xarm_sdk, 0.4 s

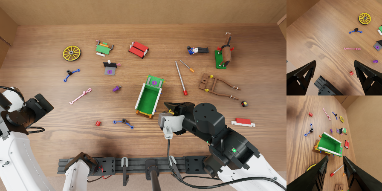R 203 -58 214, 56 62 -55, 76 -11 65, 38. L 203 417 217, 40 30 -87, 64 -76 3, 92. Camera 59 26 791, 32 0 -95, -2 -100 0
right.set_servo_cartesian([203.0, -58.3, 214.0, 130.6, -31.8, 113.5])
right.set_gripper_position(349)
left.set_servo_cartesian([202.5, 417.3, 216.6, 178.0, -29.7, 41.2])
left.set_gripper_position(850)

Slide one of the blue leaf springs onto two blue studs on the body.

right.set_servo_cartesian([202.1, -16.8, 224.4, 135.5, -16.9, 122.7])
left.set_servo_cartesian([201.6, 427.0, 231.1, 179.8, -31.6, 41.2])
